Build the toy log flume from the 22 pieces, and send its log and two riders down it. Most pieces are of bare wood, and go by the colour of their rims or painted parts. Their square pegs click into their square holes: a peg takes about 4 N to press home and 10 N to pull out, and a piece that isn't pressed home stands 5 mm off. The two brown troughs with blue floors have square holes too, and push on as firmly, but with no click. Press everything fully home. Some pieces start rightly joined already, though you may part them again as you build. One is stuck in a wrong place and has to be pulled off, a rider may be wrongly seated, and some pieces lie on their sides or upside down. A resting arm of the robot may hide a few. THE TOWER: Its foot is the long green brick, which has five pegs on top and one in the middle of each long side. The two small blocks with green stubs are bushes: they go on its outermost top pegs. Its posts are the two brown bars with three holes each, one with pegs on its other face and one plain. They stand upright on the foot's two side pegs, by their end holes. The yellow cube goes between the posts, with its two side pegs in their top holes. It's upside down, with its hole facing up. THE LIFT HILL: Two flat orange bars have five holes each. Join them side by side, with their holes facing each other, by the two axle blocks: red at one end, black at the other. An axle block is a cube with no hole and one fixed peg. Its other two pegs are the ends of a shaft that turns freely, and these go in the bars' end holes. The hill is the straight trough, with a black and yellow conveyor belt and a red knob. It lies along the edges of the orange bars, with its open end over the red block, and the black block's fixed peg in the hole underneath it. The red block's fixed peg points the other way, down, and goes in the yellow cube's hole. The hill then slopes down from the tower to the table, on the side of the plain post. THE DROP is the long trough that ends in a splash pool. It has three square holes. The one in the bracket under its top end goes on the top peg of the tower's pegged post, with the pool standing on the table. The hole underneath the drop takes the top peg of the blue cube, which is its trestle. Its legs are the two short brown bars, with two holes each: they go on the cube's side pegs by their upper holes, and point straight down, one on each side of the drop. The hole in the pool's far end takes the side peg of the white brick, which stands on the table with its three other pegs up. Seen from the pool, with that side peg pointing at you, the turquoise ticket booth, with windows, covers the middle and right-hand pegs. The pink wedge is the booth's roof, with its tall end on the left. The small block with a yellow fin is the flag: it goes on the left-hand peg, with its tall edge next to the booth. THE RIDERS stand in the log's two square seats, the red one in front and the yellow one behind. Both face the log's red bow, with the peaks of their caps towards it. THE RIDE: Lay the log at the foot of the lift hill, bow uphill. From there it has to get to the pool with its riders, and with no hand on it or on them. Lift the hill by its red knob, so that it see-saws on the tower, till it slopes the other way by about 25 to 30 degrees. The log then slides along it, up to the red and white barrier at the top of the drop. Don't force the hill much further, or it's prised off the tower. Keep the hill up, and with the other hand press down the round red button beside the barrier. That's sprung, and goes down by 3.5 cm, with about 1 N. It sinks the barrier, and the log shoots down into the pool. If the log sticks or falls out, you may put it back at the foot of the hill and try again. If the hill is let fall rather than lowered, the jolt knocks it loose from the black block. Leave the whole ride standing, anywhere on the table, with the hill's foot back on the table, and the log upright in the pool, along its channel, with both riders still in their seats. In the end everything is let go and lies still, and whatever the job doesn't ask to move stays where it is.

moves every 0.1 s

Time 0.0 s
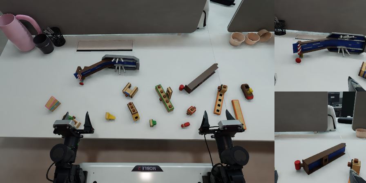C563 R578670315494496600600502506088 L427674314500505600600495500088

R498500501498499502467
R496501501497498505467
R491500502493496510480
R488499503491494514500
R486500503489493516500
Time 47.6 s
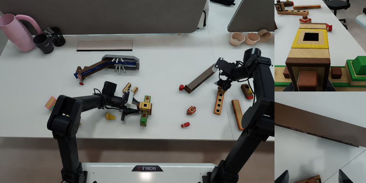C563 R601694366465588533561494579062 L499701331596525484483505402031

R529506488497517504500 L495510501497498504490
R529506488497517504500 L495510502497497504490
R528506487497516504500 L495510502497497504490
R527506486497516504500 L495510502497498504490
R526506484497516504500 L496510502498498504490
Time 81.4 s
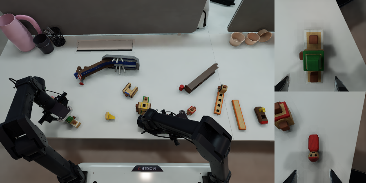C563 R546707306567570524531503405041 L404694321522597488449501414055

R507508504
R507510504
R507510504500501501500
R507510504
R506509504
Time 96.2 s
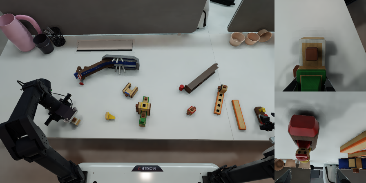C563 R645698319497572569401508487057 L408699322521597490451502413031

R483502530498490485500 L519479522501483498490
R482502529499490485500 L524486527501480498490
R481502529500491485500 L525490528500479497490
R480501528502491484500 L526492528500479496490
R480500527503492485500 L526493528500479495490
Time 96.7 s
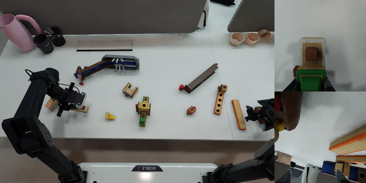C563 R633699334500572569410530468057 L419693334526596498479504402031

R479499526503492485500 L528492527500479495490
R478498526504493486500 L529491527500480494490
R476497524505493486500 L530490526500480494490
R475496523506493487500 L530490525499481493490
R475495522507494487500 L532490523498481492490
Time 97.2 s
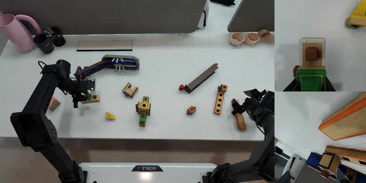C563 R619698345502567574423549458057 L432690345534594504509502400031

R474494521507494487500 L533489522498481492490
R472493519508494488500 L534488520497482491490
R472491518509495489500 L534487520497483491490
R471490516509495490500 L535488518496483490490
R471489515510495490500 L536487517495484490490
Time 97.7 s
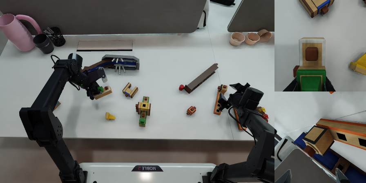C563 R605696353502559581436563456057 L446688351542591508532494405031

R470488512510496491500 L536486516495484490490
R469488510511496491500 L537486514495485490490
R470486508511496492500 L537485512494485490490
R469485507512496493500 L537485512493486489490
R469484505512497494500 L538484510492486489490
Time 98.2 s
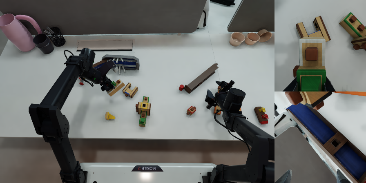C563 R586691356497545589449576460057 L464684356552585508552476418031

R469484503512497495500 L538484508492487489490
R470483501513497496500 L538484507492488489490
R469482499513497496500 L538483506491488489490
R469482496513497497500 L539483504490489490490
R469481495513497498500 L539482502490489490490
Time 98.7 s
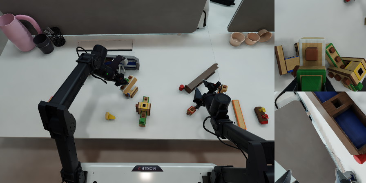C563 R571686356491532594456584467057 L479680357561579506561458433031

R470482492513497499500 L538482501490490490490
R471481490514498500500 L538482500489490489490
R472481488514498501500 L538481498488491489490
R473481486514498502500 L538481497488491490490
R474481483513497503500 L538480495488492491490
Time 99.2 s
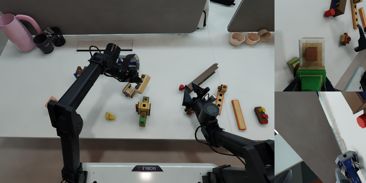C563 R553679349482513597459589480057 L497675354570571500564437455031

R475481481513497504500 L537480494487493491490
R477482480513498504500 L536480492487493491490
R480484479512498505500 L535481491486494491490
R487488483509499504500 L530482493489495492490
R493490488507500504500 L524484494491496493490
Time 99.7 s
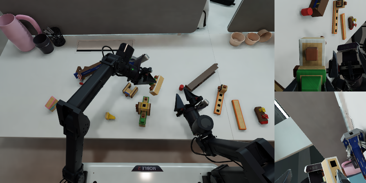C563 R542673340474498597455589490057 L513670348577563492560424477031

R495492490506501503500 L517485497494497495490
R496494490505501503500 L514486498496498495490
R496494490505500503500 L513488498496499496490
R497494490505500503500 L513488497496499496490
R497494490505500503500 L513488496496499496490
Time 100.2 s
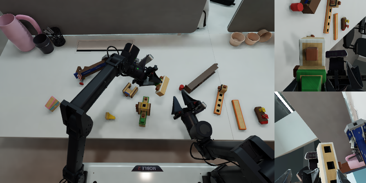C563 R538671336472491595452587494057 L518668346579560489559420488031

R497493490504500504500 L512487495496499496490
R497493489504500504500 L513487496497499495490
R497493489504500504500 L513487496497500495490
R497493491505500504500 L512488497497500496490
R497493493504500504500 L510488497497500496490
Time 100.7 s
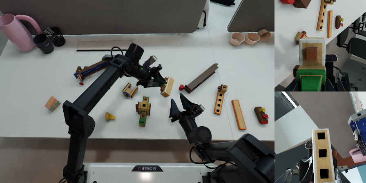C563 R535669331470485594448585497057 L523666343581557486557418495031

R499494495503500504500 L508489497498500497490
R500495500502501503500 L508489498498500497490
R500497504 L508489498498500497490
R500496506 L507490497498500497490
R501497505 L506491497499500497490
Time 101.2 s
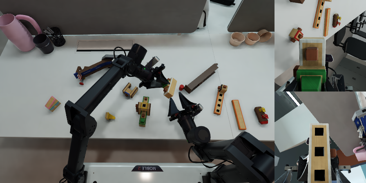C563 R534667332470482594446584499057 L526665342582556484556417500031

R501500504 L505491498500500497490
R502501502 L504491500501500497490
R502501501 L502489501502501497490
L502489502503501497490
L502490501503501497490
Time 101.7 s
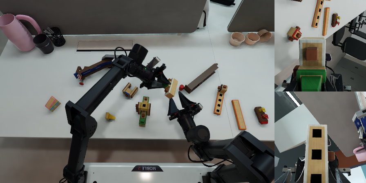C563 R534667333470482594446584499057 L527664341582555483556417502031

L501492501502501497490
R502499500 L501493501502501497490
R502498500 L501494501
L500496501
L500497501
